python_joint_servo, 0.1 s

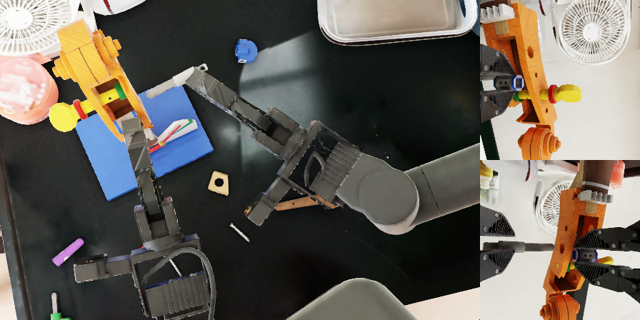R joints -35 -55 92 -125 49 54 -29, 439 -58 199, 85 49 18, -23 4 97, 16. L joints -2 32 -66 -118 93 -56 -10, 417 52 203, 95 -21 24, -26 -3 97, 20. Camera 190 1 928, 16 -8 -98, -46 -89 0
right.servo_j([-0.603, -0.958, 1.600, -2.186, 0.861, 0.936, -0.510])
right.gripper.move(0.016)
left.servo_j([-0.026, 0.551, -1.149, -2.067, 1.623, -0.971, -0.173])
left.gripper.move(0.020)

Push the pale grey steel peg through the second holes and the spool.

right.gripper.move(0.000)
left.servo_j([-0.033, 0.588, -1.138, -2.088, 1.679, -0.932, -0.207])
left.gripper.move(0.000)
